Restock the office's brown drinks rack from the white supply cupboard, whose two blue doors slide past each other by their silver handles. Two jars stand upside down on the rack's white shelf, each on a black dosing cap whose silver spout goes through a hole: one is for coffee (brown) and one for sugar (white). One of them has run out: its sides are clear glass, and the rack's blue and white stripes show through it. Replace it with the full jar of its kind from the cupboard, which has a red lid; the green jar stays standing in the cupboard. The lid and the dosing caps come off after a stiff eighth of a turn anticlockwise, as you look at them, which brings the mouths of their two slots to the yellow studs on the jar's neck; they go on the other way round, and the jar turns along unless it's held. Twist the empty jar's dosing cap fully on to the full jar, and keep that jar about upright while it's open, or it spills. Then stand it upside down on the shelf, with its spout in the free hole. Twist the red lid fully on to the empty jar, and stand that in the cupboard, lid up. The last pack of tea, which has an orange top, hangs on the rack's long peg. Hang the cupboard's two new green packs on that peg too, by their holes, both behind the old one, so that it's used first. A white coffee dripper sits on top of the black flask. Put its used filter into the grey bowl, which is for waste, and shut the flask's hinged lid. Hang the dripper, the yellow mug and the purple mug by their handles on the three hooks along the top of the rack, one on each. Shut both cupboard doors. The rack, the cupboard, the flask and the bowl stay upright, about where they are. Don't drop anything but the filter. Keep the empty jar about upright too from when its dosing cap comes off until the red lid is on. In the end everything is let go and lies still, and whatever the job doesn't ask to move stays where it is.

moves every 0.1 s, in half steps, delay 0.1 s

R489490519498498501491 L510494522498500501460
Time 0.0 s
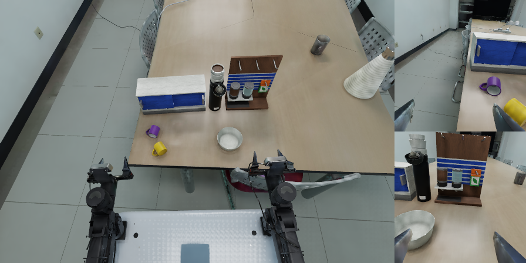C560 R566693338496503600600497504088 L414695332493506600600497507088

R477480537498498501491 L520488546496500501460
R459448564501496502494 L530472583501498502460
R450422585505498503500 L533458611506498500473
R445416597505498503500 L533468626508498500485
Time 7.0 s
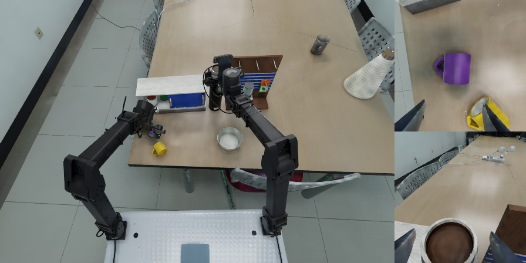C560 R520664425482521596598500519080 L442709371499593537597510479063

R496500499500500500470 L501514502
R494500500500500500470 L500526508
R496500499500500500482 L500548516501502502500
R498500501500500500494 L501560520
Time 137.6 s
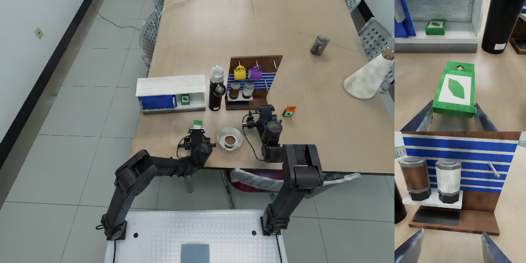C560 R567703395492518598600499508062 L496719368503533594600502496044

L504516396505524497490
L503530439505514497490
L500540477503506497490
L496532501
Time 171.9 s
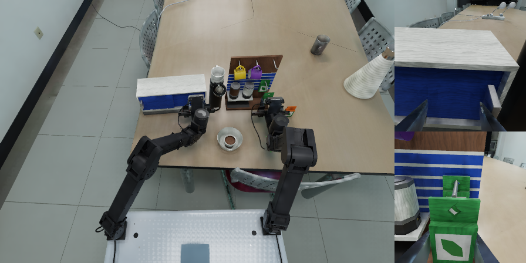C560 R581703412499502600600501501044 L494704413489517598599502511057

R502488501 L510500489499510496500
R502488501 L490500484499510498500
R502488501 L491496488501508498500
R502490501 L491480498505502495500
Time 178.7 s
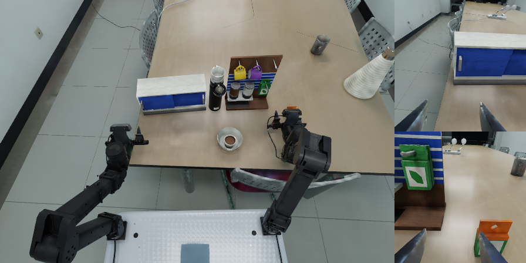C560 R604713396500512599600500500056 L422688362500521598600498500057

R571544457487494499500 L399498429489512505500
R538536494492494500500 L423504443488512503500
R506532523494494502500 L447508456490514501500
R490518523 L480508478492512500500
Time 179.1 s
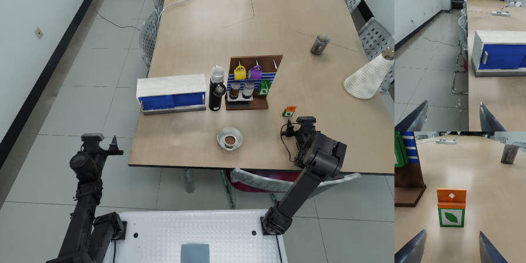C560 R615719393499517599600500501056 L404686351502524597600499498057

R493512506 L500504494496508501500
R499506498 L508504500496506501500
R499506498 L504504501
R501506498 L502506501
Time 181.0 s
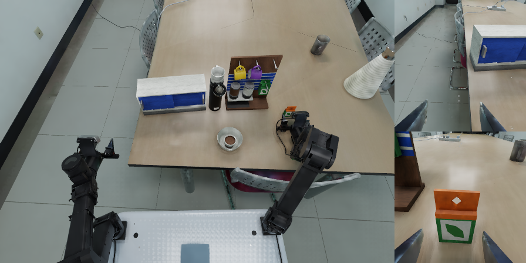C560 R613724404498517598600499503063 L404686350506526596600499494057

R503502528
R504500515
R503498505
R503496503
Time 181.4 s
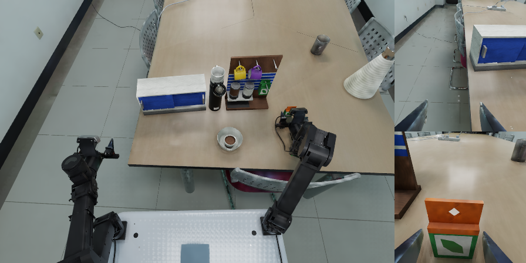C560 R613725407498518598600499502063 L404686350506526596600499494057

R503496503
R503496503
R503496503
hold
hold
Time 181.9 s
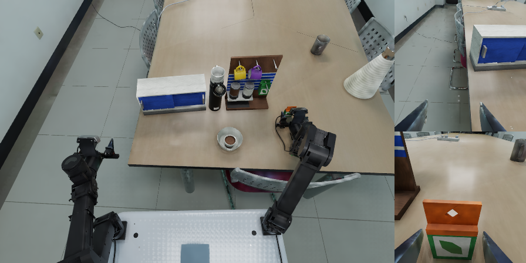C560 R614725408499517598600500502063 L404686350506526596600499494057

hold
hold
R500500500500502500467
R500500500500500500467
R500500500500500500479
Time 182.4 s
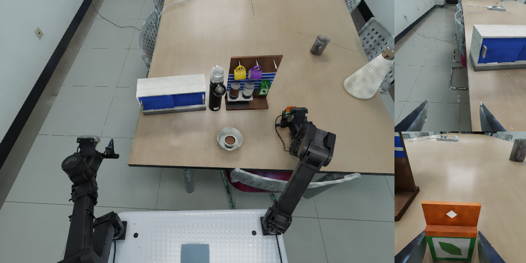C560 R614725408499517598600500501044 L404686350506526596600499494057

R499500498500500500488
R499500498500500500488
R499500498500500500488
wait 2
R500486500
R500472500
R463450491
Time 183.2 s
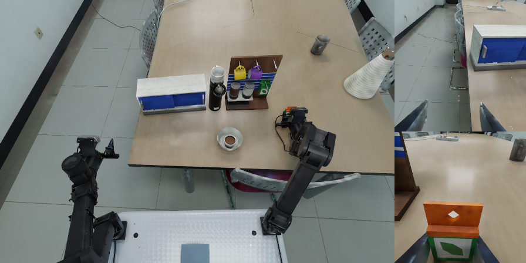C560 R613724407499518598600500501044 L404686350506526596600499494057

R428434486
R392428482
R383432479
R387436480
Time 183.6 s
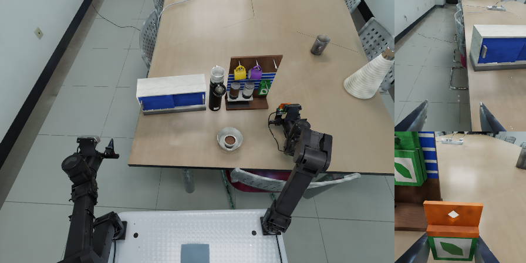C560 R595711404498518598600500502044 L404686350506526596600499494057

R395440484498502501490
R434460517
R471480547
R496498547
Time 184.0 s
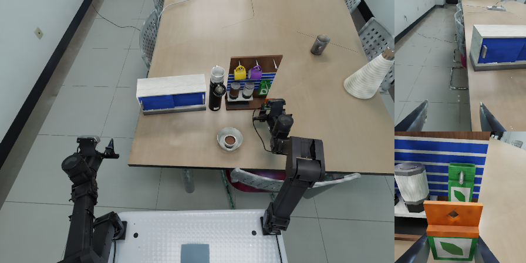C560 R579702406496518598600499504044 L404686350506526596600499494057

R502502532
R502500524
R500496523
R501498518
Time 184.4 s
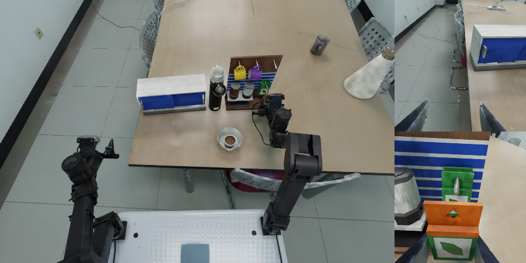C560 R580703411498519598600500502044 L404686350506526596600499494057

R500498516
R501498510
R500496506
R501496504
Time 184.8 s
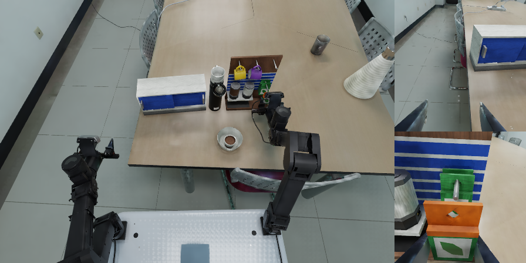C560 R580703413498519598600500502044 L404686350506526596600499494057

R501496504
R501496504
R501496504
hold
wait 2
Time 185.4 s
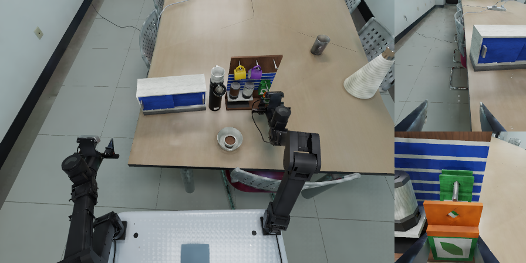C560 R581703413498519598600499502044 L404686350506526596600499494057

R499498502
R498498507
R499500511
R500502515
R499502511
R499500511
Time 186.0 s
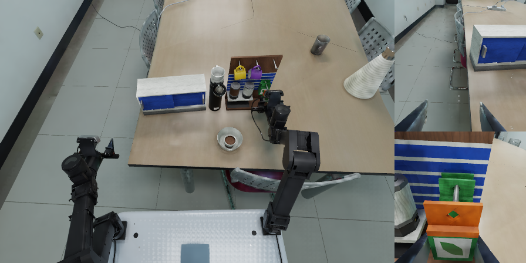C560 R580703416498519598600499502044 L404686350506526596600499494057

R499500513
R501500512
R499502513
R499502513
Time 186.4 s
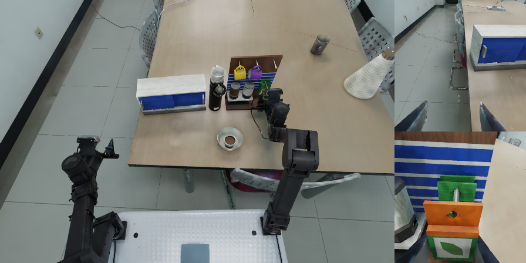C560 R580703418499519598600499501044 L404686350506526596600499494057

R499500511
R499500511
R500500515
R499500513
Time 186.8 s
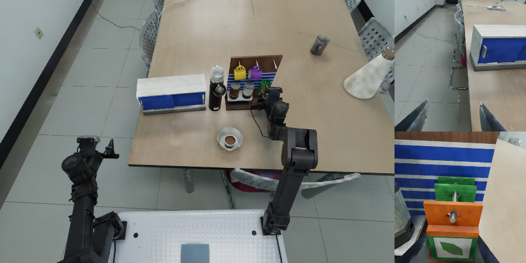C560 R580703420499519598600499501044 L404686350506526596600499494057

R499500513
R499502513
R499502511
R498500509
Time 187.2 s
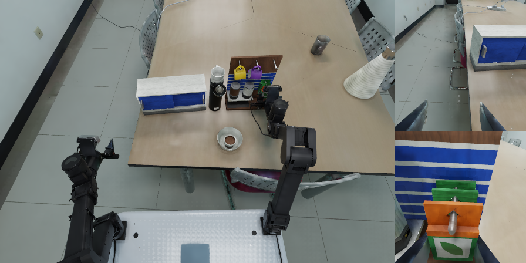C560 R580704423499519598600499501044 L404686350506526596600499494057

R498500509
R500500506
hold
hold
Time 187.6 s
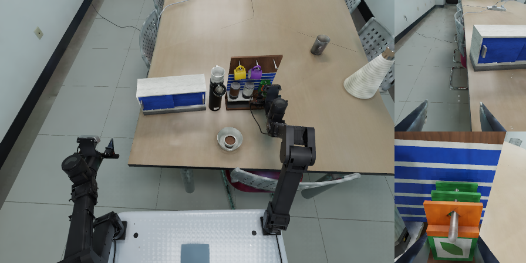C560 R580704424499519598600499502044 L404686350506526596600499494057

hold
R500500500500500500514
R500500500500500500514
R500498500500500500511
